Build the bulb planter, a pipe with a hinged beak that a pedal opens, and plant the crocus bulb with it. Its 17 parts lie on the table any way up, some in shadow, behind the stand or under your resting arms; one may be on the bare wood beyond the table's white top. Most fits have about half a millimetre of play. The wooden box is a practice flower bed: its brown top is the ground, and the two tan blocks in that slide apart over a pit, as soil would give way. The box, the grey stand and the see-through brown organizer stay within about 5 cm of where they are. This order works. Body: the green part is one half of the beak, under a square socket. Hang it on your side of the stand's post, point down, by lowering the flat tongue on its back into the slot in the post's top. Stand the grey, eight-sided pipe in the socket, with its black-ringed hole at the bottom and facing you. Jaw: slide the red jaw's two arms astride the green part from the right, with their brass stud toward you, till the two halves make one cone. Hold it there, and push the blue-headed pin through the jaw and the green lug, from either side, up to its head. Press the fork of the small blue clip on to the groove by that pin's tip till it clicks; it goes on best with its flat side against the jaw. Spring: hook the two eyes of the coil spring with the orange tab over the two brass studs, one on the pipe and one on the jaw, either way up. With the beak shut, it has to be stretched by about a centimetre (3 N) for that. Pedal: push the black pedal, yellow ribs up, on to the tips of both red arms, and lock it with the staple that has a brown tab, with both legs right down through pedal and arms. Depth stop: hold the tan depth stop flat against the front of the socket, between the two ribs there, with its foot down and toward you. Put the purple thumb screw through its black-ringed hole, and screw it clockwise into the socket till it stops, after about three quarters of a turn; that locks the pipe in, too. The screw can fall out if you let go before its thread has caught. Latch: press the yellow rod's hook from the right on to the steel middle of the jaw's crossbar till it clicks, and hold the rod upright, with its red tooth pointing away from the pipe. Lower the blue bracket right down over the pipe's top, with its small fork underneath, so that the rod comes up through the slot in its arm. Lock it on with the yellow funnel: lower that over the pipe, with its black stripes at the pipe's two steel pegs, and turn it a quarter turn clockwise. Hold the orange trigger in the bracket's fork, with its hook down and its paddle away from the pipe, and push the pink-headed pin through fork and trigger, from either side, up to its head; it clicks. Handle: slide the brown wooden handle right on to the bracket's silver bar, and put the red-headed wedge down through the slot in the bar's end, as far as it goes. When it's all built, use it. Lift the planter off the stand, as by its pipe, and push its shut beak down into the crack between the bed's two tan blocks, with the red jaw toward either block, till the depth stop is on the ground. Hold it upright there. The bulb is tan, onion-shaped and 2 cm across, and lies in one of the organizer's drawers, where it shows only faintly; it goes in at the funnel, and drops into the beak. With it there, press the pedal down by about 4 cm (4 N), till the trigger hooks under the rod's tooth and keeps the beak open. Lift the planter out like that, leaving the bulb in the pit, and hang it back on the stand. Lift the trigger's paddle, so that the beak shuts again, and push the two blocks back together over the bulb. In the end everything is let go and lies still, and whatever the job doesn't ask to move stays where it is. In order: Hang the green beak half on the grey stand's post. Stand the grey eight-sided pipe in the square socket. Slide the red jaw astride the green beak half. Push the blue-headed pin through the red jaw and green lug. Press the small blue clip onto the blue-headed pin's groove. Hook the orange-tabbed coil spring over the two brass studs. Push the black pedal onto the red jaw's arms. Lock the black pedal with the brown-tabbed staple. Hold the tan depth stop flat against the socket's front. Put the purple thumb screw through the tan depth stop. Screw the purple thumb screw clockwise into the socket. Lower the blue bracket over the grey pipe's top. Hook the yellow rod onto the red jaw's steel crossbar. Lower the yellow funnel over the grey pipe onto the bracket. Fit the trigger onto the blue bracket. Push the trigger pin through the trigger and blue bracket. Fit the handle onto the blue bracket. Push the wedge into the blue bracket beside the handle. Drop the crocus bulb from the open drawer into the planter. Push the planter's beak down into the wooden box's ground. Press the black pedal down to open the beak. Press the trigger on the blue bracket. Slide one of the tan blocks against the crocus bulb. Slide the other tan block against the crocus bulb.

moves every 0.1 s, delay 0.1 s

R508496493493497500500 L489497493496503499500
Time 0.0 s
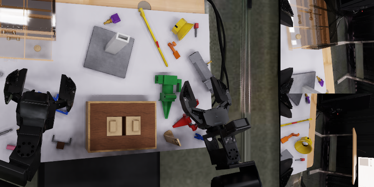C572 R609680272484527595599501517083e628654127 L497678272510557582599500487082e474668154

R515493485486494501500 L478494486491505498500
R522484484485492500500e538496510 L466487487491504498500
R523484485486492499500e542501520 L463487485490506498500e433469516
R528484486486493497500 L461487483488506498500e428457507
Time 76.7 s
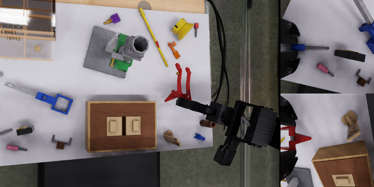C572 R600689250462589524410458512050e687609183 L454712222540590517539500408015e430572191

R496501507511485500490
R496501507512485501490
R496501507511485501490e500499500
R495500508511485501490e500493505
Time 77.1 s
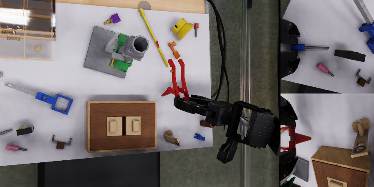C572 R597689254454583531411457485050e687608184 L454712222540590517539500408015e430572191

R496500508511484499490
R496500507510485500490
R496500507510485500490e500487509
R496500508510484499490
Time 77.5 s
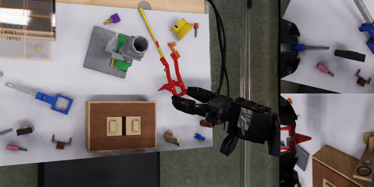C572 R595689257447578533418461458050e687604187 L454712222540590517539500408015e430572191

R495499508511484499490
R495499509511484499490
R494499508509485499490e495472523
R494499509509484498490e493471526
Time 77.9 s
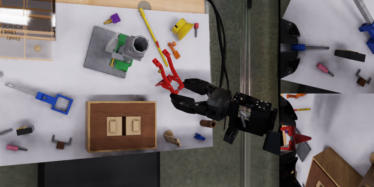C572 R592687261439573531431470434050e686597193 L454712222540590517539500408015e430572191

R495499509510484498490
R494498510510484498490
R493497510509484498490
R492496512509484497490
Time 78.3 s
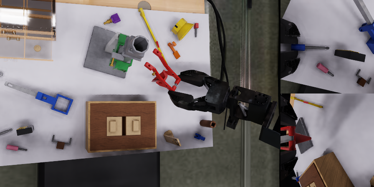C572 R589686265434570527448483416050e683590202 L454712222540590517539500408015e430572191

R492496512509484497490
R491496512509484497490
R492497511508486497490
R494497508506490498490
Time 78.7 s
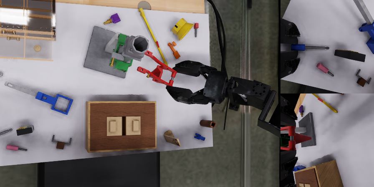C572 R585684269432570521468497405050e679586209 L454712222540590517539500408015e430572191

R494499505503495499490
R494500503
R493500503500499499490
R493500503501499499490
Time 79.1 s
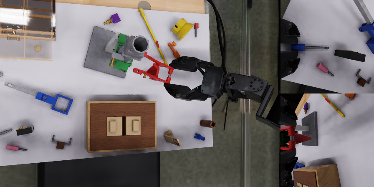C572 R582683270431570519473499404050e676584213 L454712222540590517539500408015e430572191

R493500503501498499490
R494501502
R497500502
hold
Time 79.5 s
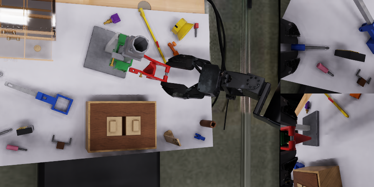C572 R580683271432571519475501403050e674583216 L454712222540590517539500408015e430572191

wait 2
R497501501
R494501502
R495500502
R498500501
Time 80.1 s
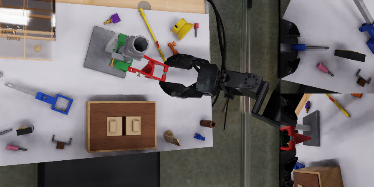C572 R579683272432571518474501403050e674583217 L454712222540590517539500408015e430572191

hold
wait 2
R499501500
R499501500500499500490
hold
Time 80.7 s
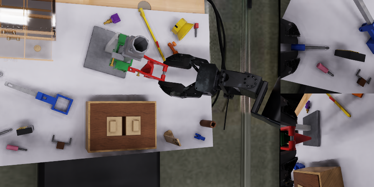C572 R578683272432571518475500403050e673583218 L454712222540590517539500408015e430572191

hold
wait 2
R496500502
R491500503
R488500504
